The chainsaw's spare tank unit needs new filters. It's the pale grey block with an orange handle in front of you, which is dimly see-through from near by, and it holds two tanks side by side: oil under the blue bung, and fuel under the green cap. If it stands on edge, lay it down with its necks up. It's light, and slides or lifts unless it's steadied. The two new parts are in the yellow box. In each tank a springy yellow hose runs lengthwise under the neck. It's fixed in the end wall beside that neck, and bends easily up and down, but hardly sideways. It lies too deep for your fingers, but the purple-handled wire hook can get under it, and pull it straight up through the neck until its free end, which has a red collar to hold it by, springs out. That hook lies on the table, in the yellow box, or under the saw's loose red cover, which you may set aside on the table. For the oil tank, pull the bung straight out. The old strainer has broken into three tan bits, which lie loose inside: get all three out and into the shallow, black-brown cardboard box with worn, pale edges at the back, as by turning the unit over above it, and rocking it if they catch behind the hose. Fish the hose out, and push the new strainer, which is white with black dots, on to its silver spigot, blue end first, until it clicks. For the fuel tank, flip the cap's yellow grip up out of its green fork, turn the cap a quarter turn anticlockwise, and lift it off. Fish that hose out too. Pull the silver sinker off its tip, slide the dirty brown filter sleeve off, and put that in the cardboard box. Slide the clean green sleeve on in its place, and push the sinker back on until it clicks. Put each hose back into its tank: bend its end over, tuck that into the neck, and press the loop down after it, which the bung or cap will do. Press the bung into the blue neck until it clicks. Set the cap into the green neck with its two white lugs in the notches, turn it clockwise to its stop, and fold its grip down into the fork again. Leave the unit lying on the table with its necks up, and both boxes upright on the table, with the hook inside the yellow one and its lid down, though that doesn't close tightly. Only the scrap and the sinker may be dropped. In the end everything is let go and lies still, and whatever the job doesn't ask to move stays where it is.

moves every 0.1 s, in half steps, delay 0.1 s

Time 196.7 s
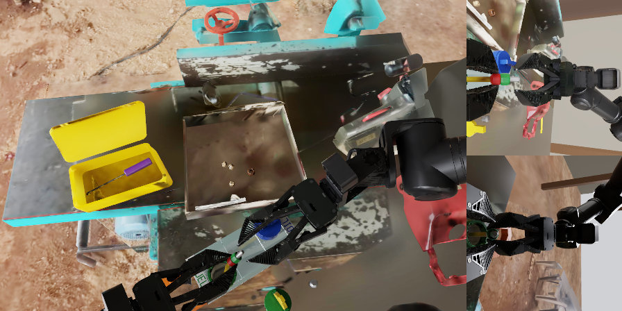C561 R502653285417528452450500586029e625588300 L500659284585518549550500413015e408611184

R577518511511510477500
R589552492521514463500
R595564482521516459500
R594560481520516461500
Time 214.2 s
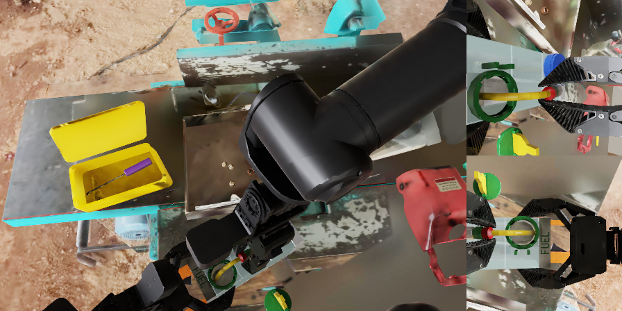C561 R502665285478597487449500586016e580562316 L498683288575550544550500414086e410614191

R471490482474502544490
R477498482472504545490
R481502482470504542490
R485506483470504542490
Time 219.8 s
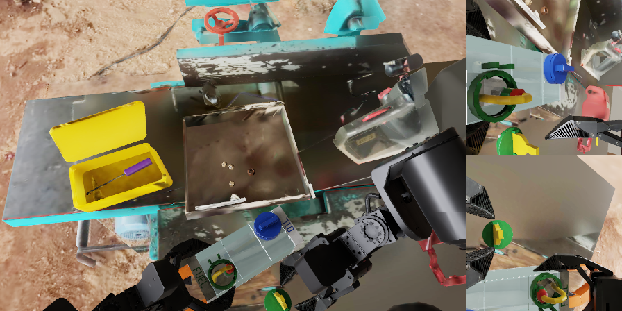C561 R524672271458587474449500586040e624581302 L498683288575550544550500414086e410614191

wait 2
R493514497499498502500
R487528495499496502500
R487544490499494497500
R484550487499494497500
R484546487
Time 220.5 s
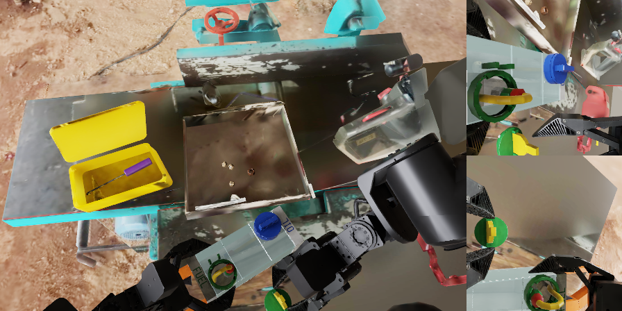C561 R521677270457586473446499584040e620582305 L498683288575550544550500414086e410614191

R489540485
R492530488
R497524490
R500514496
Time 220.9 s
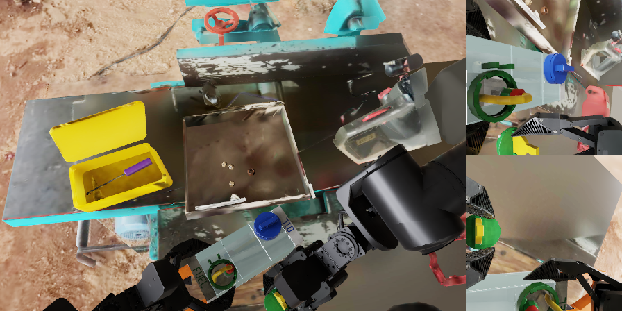C561 R518684268458586473445500584040e613585309 L498683288575550544550500414086e410614191

R503508497
R503504499
R502504501
R502504501
R502504501
R502504501
R502502501
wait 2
R502502501500500500460
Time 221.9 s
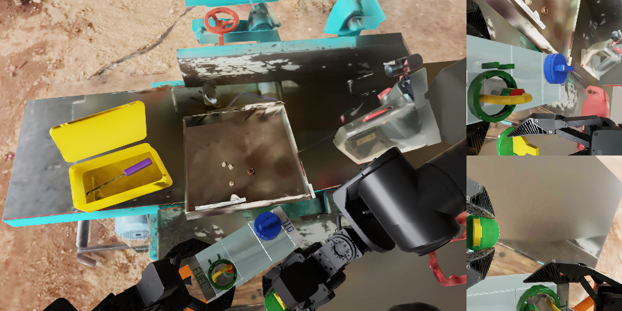C561 R517685267458586472445500584040e612586309 L498683288575550544550500414086e410614191

R502502501500500500460
R502502501500500500467
R502502501500500500467
R504502501500500500467
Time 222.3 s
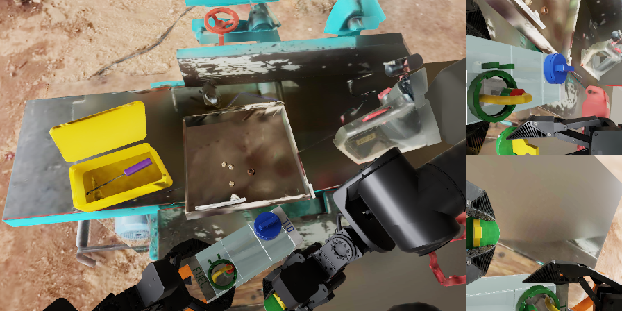C561 R517685267458586472445500584033e612586309 L498683288575550544550500414086e410614191

hold
hold
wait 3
R502486501
R502468501
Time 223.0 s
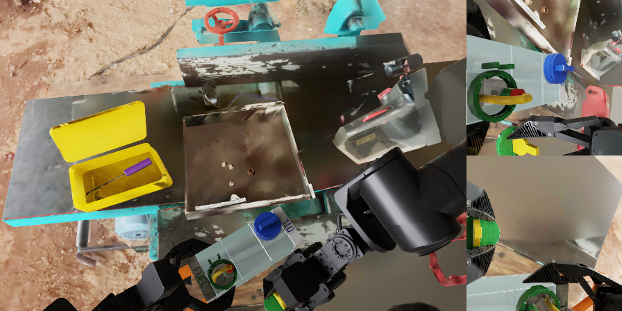C561 R517685267458586472445500583033e613586309 L498683288575550544550500414086e410614191

R490432504
R481406510
R470390516503502503490
R466386521505502504490
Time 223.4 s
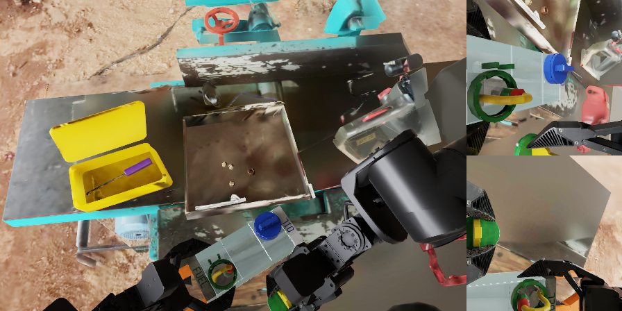C561 R518672267460587471446503584033e614580309 L498683288575550544550500414086e410614191

R448394529506502507490
R435402533504502506490
R415440546505502504490
R398472552505502504490
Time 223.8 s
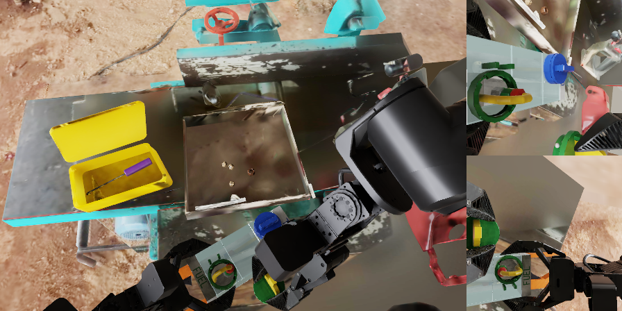C561 R508653272458586472448502586033e608570311 L498683288575550544550500414086e410614191

R412494536
R432502525
R463502511
R485498500
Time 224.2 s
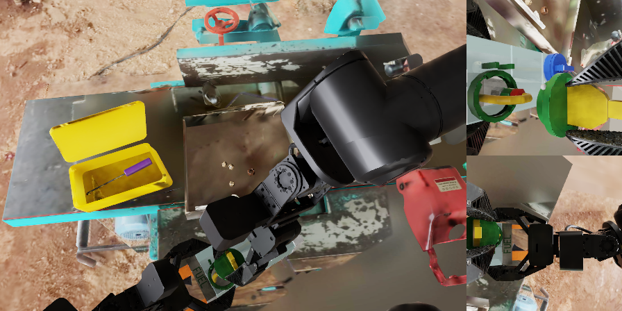C561 R494652280457586474449500586033e595568316 L498683288575550544550500414086e410614191

R495498496
R496496499
R496496499
R496496499
R496496499
R496496499
R496496500
R496496499
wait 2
R498502499
R496506499
R496514499
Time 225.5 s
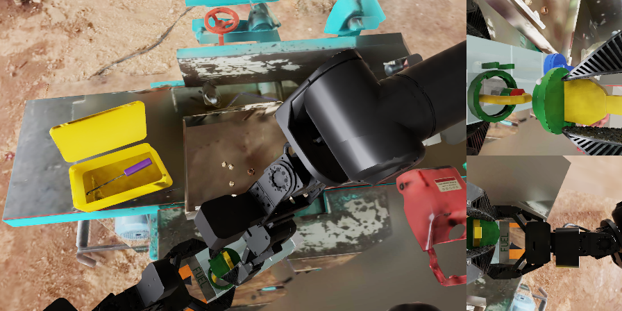C561 R493652279457586474449500586033e594568316 L498683288575550544550500414086e410614191

R498520499
R499522497
R498520495
R496520494
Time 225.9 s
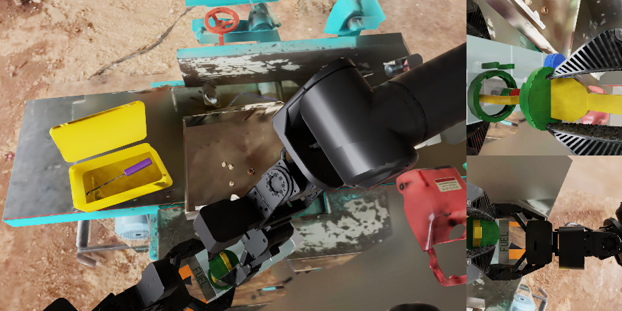C561 R492655279456586474449500586033e593570316 L498683288575550544550500414086e410614191

R495520496
R500516496
R500516496
R500516496
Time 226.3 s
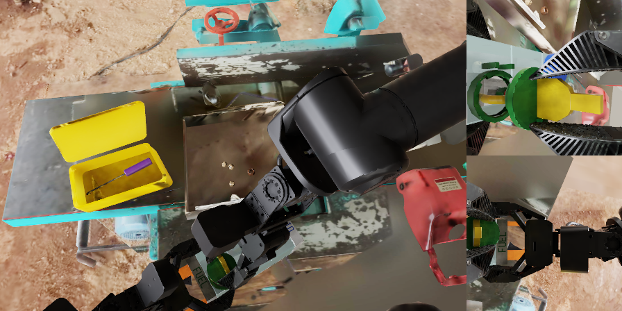C561 R491658279456586474449500586033e591571317 L498683288575550544550500414086e410614191

R501516496
R501516496
R501518496
R501518496
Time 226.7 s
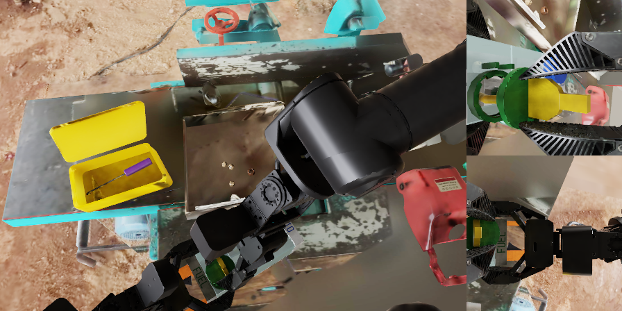C561 R490660278456586474449499586033e591572317 L498683288575550544550500414086e410614191

R501514496
R501512496
R501510498
R501512498
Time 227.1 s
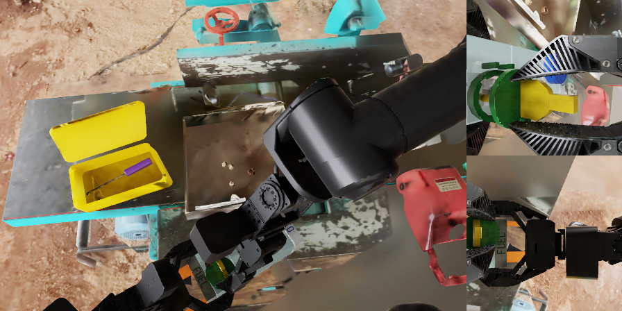C561 R490661278456586474449500586033e590573317 L498683288575550544550500414086e410614191

R503512499
R503512499
R503508499
R503508499
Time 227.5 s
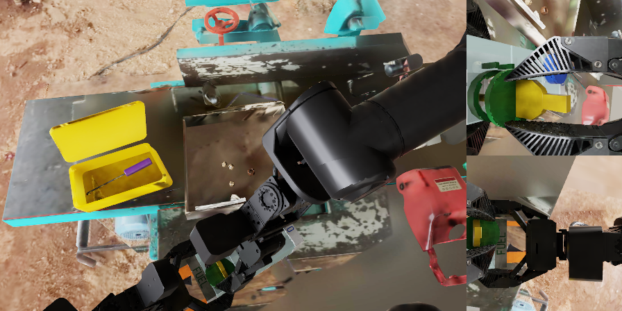C561 R490663278456586474449500586033e590574318 L498683288575550544550500414086e410614191

R504508500
R504510500
R504510500
R504508500
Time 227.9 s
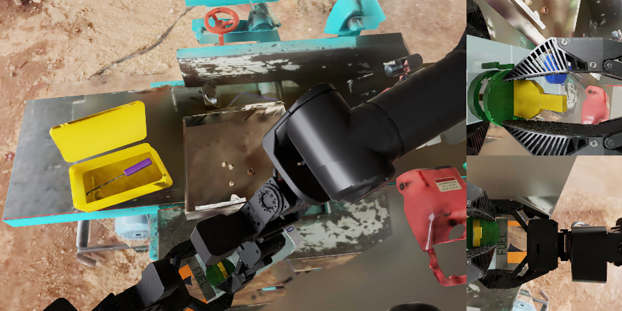C561 R490664278456586474449500586033e590574318 L498683288575550544550500414086e410614191

R506508500
R506508500
R504508500
R504508500
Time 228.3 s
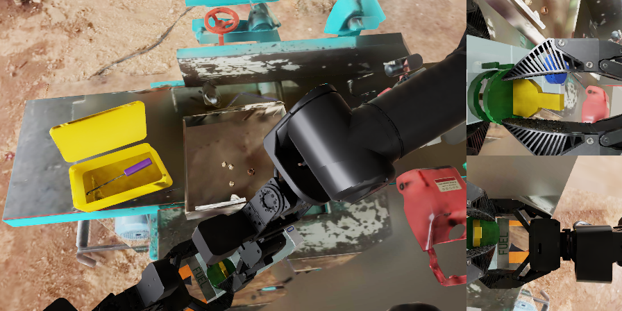C561 R490664278456586474449500586033e590575317 L498683288575550544550500414086e410614191

R505508498
R507508498
R504506500
R503504499
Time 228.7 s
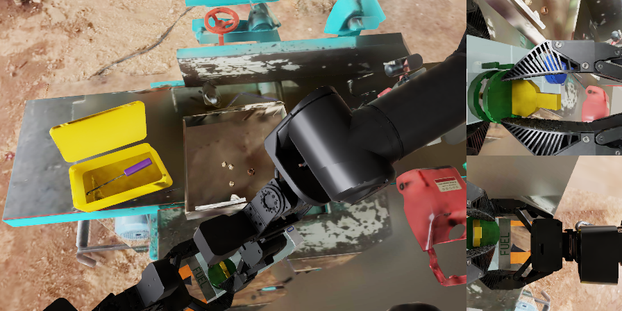C561 R491665278456586474449500586033e590575317 L498683288575550544550500414086e410614191

R503502499
R503502499
hold
hold
